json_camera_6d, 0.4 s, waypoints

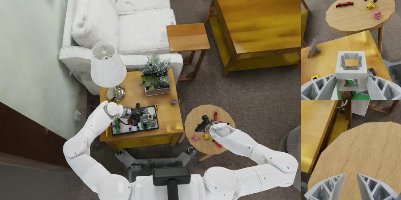R 342 170 1368, -16 -5 99, 93 -33 13, 23. L -19 111 1338, 76 19 62, -7 97 -21, 34. Camera 1433, -1 -40 -92
{"right": {"position": [0.342, 0.170, 1.368], "rotation": [-0.319, -0.942, -0.103, 0.935, -0.331, 0.129], "gripper": 0.023}, "left": {"position": [-0.019, 0.111, 1.338], "rotation": [0.648, -0.117, -0.752, -0.070, 0.975, -0.212], "gripper": 0.034}}

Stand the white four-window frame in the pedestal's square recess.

{"right": {"position": [0.458, 0.184, 1.366], "rotation": [-0.009, -0.999, -0.048, 1.000, -0.009, -0.003], "gripper": 0.022}, "left": {"position": [0.000, 0.133, 1.366], "rotation": [0.494, -0.423, -0.760, 0.159, 0.903, -0.399], "gripper": 0.023}}
